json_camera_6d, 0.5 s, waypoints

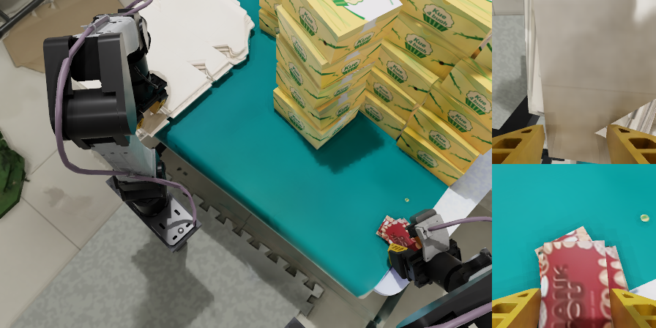R 314 155 862, -33 -30 89, 89 -41 19, 46. L -219 -104 952, -5 51 86, 60 -67 43, 42. Camera 879, 0 -39 -92
{"right": {"position": [0.314, 0.155, 0.862], "rotation": [-0.309, -0.860, -0.406, 0.891, -0.411, 0.193], "gripper": 0.046}, "left": {"position": [-0.219, -0.104, 0.952], "rotation": [-0.797, -0.540, 0.271, 0.602, -0.672, 0.431], "gripper": 0.042}}

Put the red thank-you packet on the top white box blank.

{"right": {"position": [0.314, 0.155, 0.862], "rotation": [-0.301, -0.867, -0.397, 0.894, -0.401, 0.199], "gripper": 0.040}, "left": {"position": [-0.221, -0.096, 0.950], "rotation": [-0.795, -0.537, 0.280, 0.603, -0.654, 0.458], "gripper": 0.041}}
